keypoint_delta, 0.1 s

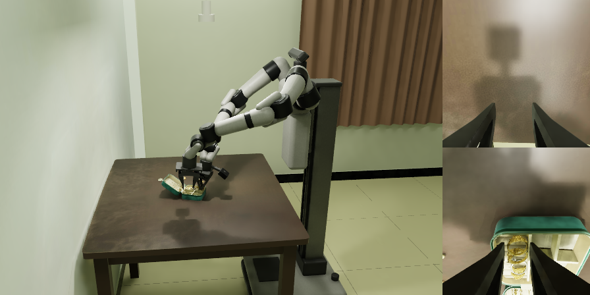R -88 791 1654, -17 98 5, -25 0 -97, 24. L -132 697 1455, -7 100 3, 100 7 7, 34. Camera 831, 0 34 94, 100 0 0

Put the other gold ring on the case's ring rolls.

R500491501503499510498499490 L500500500504500500495500499
